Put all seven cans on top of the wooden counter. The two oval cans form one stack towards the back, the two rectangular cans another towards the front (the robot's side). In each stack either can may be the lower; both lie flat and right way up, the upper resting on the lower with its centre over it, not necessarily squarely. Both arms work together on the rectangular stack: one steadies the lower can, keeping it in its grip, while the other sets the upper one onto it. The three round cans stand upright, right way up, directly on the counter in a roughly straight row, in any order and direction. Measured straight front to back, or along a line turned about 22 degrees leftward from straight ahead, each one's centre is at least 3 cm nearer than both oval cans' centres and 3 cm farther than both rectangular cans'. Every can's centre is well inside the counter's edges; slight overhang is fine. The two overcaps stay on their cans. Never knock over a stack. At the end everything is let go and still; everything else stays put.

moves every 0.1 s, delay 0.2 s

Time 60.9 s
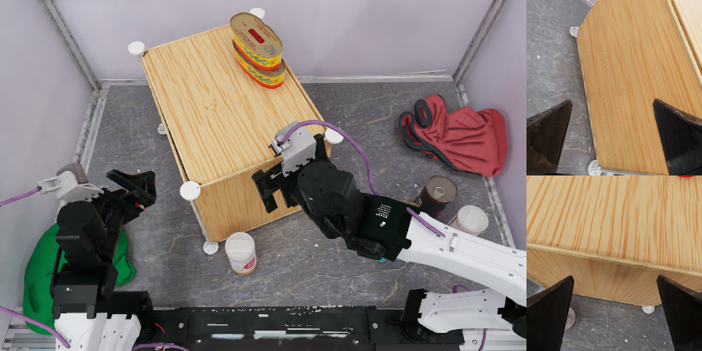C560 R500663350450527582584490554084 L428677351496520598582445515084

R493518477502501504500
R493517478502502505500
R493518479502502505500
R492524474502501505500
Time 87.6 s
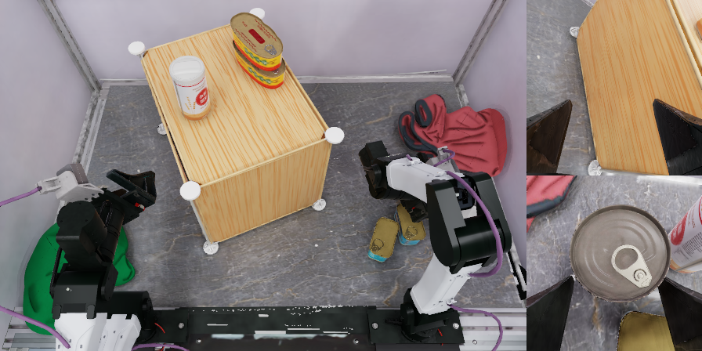C560 R598726365588544519521501402084 L428677351496520598582445515084

R511501500
R511500499
R510500499
R510500498
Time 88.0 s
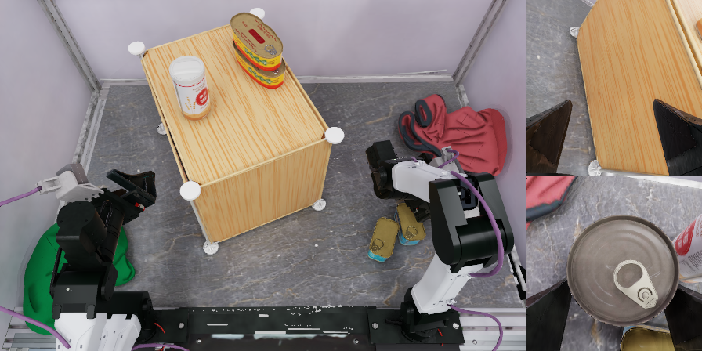C560 R601728366588544519521500402084 L428677351496520598582445515084

R508500498
R508500497
R507499497
R506499497
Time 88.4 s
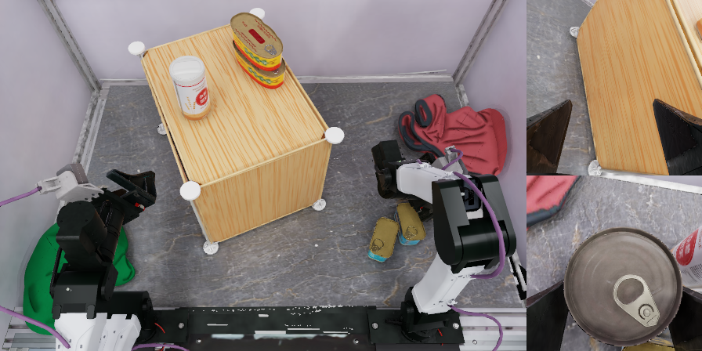C560 R604728366588544519521500402084 L428677351496520598582445515084

R505499497
R504499497
R503500496500499500470
R502500495500499500470
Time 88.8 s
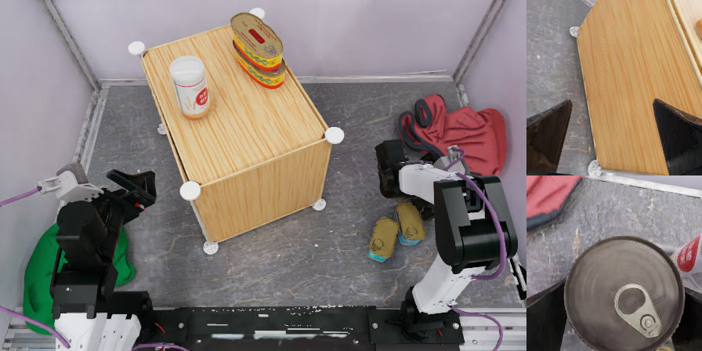C560 R605728367588543519522500402084 L428677351496520598582445515084

R502499495500499500478
R502499496500500500482
R502499496500500500482
R501499497500500500482
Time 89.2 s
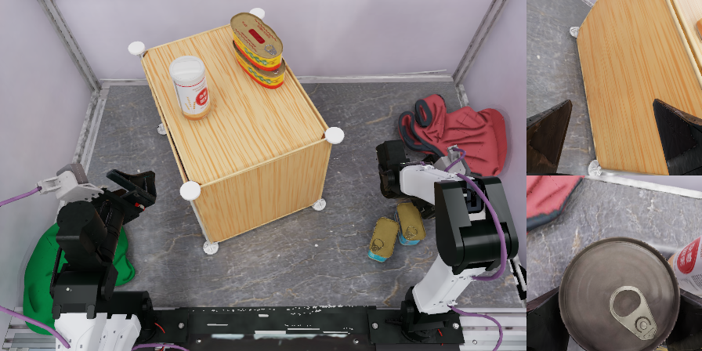C560 R605728366588543520522499403073 L428677351496520598582445515084

R501493498
R501488498
R500478500
R500468500
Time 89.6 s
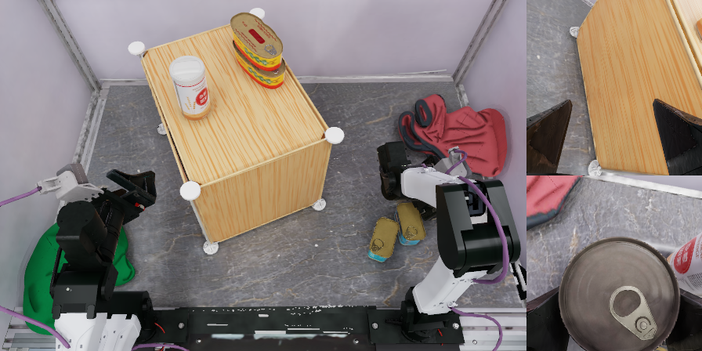C560 R605728365587544520523500403073 L428677351496520598582445515084

R499458503
R499451507503501497490
R499457511505501497490
R501468509505501496490
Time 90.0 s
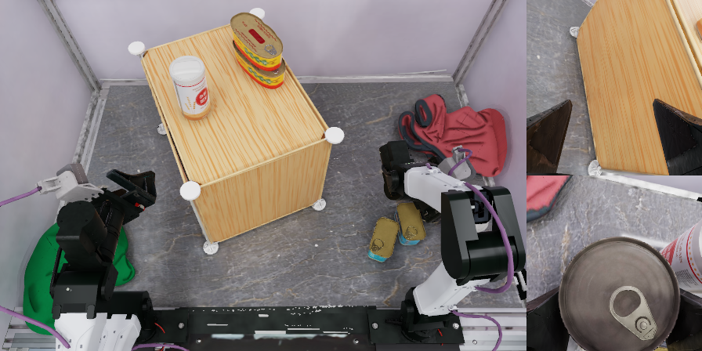C560 R605725363586547518523496403073 L428677351496520598582445515084

R501479506504501496490
R501483507503501496490
R501483508504501496490
R501483510505501496490
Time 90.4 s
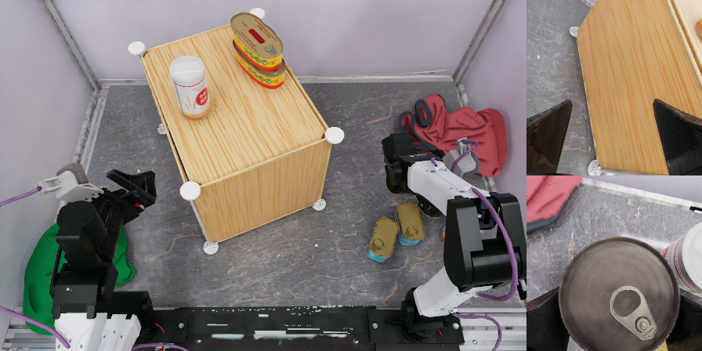C560 R605720363586547518523496403073 L428677351496520598582445515084

R501483510506501497490
R501486509505501497490
R502490505503501496490
R502493501502500496490
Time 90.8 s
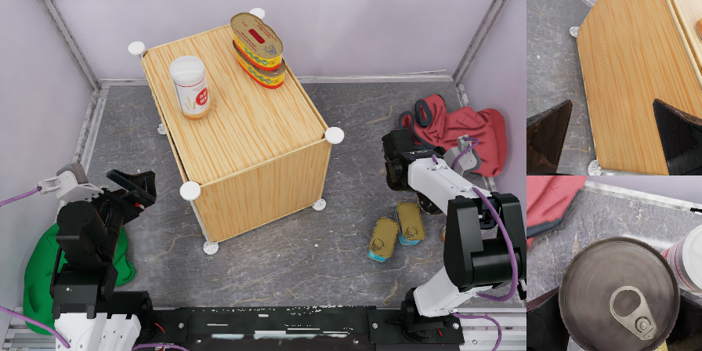C560 R605718364586547519522498403073 L428677351496520598582445515084

R502496499500500497490
R502498499
hold
hold
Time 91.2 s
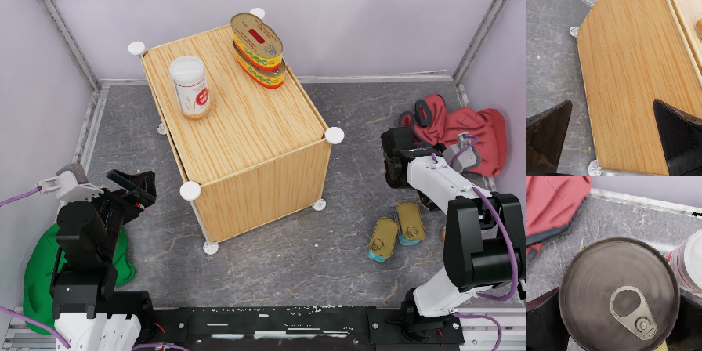C560 R605716365587545520522499402073 L428677351496520598582445515084

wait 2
R497490502500498500490
R494479504500496500490
R483463511500489500490
R474450518500483500490
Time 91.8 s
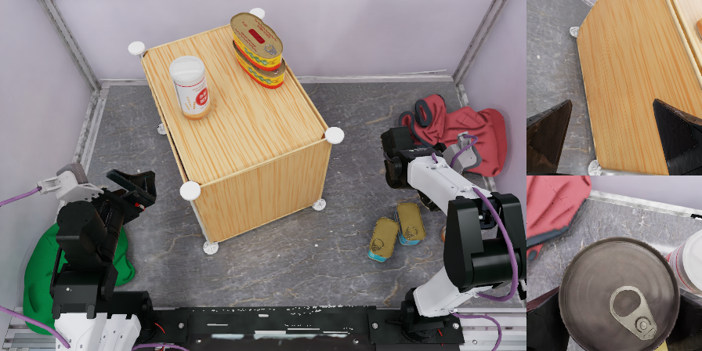C560 R605715365588544520522499403073 L428677351496520598582445515084

R465444524500477500490
R460445526498474500490
R458451526496472500490
R456456527495471501490
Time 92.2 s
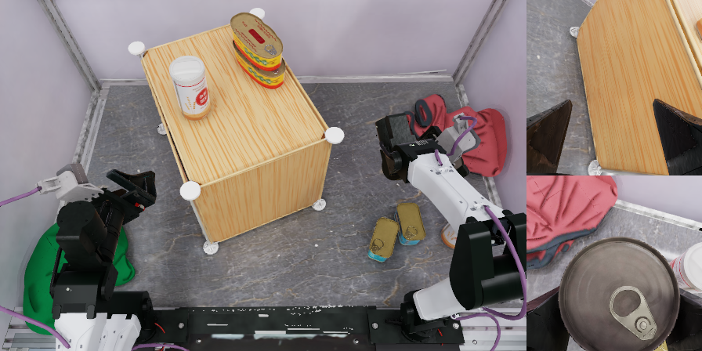C560 R597700370584542535537503407073 L428677351496520598582445515084

R453460528494470502490
R450460531496468503490
R447459532497467504490
R444459532498466505490
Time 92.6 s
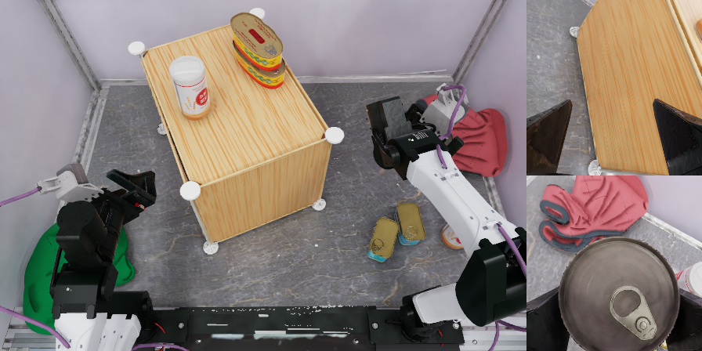C560 R587684376575540553558498419073 L428677351496520598582445515084

R442458532500466506490
R439457533500465506490
R437461532500464506490
R434464532499463505490
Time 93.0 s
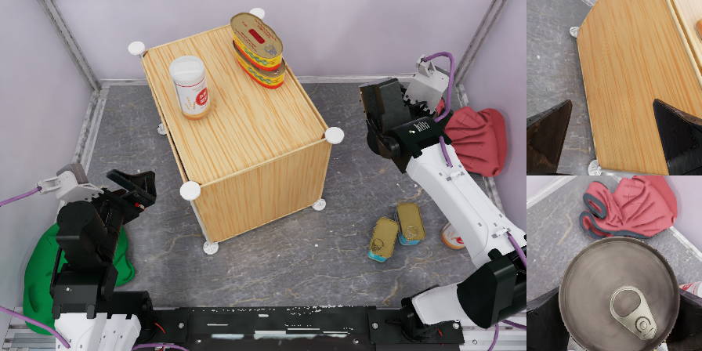C560 R574671382560541569577496436073 L428677351496520598582445515084

R431471530498463504490
R428474529497462504490
R425475525498461504490
R424474522499461505490
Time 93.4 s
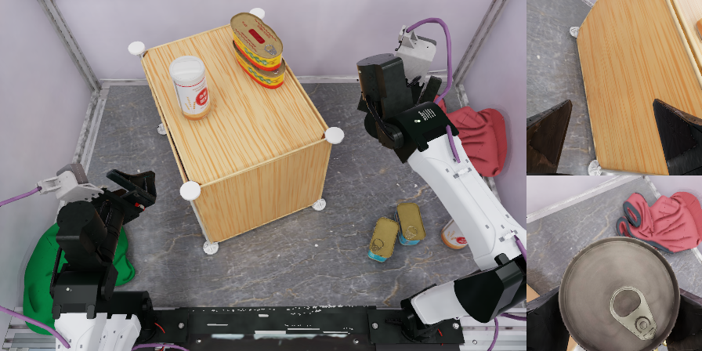C560 R561658387540542582591496458073 L428677351496520598582445515084

R425476518500462506490
R425477515500463506490
R435483513500468506490
R434485510501468506490
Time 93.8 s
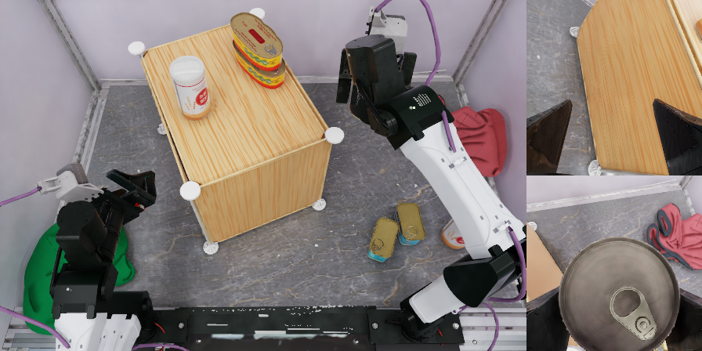C560 R547651390517544588599494484073 L428677351496520598582445515084

R432485507501467507490
R436485507502470507490
R431483505503469508490
R428483502503468508490
